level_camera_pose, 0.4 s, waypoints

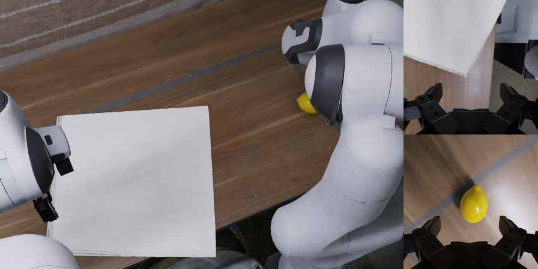R 323 1128 811, 0 100 0, -19 0 -98, 85. L -320 965 399, 2 100 -5, 43 -6 -90, 85. Camera 1252, 0 87 50, 100 0 0
R581782453500600500481500402085 L420741350502600495543494410085

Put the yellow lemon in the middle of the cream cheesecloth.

R581805451500600500468500405085
